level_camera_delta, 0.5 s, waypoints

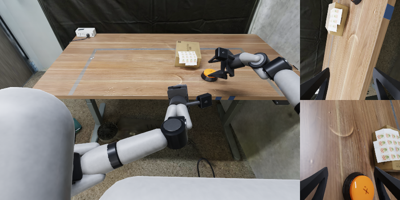R 281 397 581, -64 61 46, 12 -51 85, 66. L 122 415 434, 25 34 91, 21 89 -39, 62. Base. Camera 507, 0 72 69, 100 0 0

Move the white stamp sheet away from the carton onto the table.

R500500500500500500499 L500500500500500500500 B524492498
